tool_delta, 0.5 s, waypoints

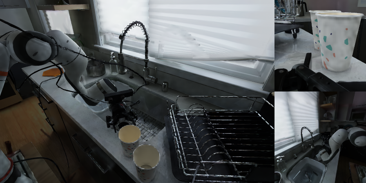R -64 484 454, 36 -1 -93, -93 0 -36, 88. Camera 537, -1 53 85, 100 3 0

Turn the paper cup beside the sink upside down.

R500508596500500500499
